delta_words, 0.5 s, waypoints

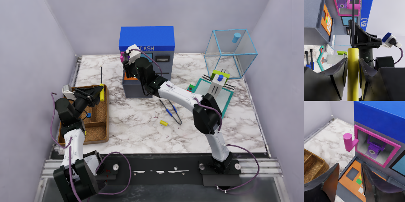R -135 717 620, -58 14 80, 81 -1 59, 37. L -254 710 467, 41 3 91, -1 -100 4, 18. Camera 979, -1 87 49, 100 1 0

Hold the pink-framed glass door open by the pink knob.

R left 3 up 10 tipaway 2 cw 1 tipleft 2 open 1 L right 0 tipaway 0 close 18
